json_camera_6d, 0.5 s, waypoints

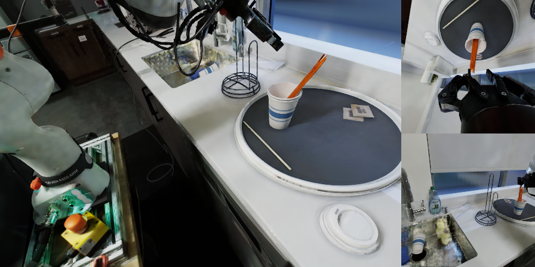R 186 -223 479, 79 57 24, 21 -61 77, 46. Camera 464, -16 -72 -68
{"arm": {"position": [0.186, -0.223, 0.479], "rotation": [-0.584, 0.553, 0.595, 0.207, -0.607, 0.767], "gripper": 0.046}}

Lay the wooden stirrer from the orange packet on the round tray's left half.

{"arm": {"position": [0.234, -0.220, 0.467], "rotation": [-0.441, 0.575, 0.689, 0.296, -0.632, 0.717], "gripper": 0.046}}
